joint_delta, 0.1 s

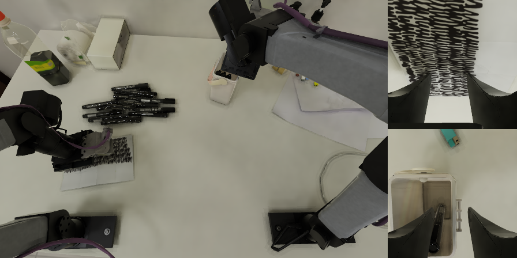R joints 30 112 91 -41 35 45, 430 -145 134, 63 -29 -72, -41 -91 2, 44. L joints 7 81 38 -46 10 88, 197 338 16, 3 -16 -99, -99 -16 0, 47. Camera 53 0 564, 39 -1 -92, -2 -100 1

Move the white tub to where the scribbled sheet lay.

R500500500500500500495 L497504505495499493499
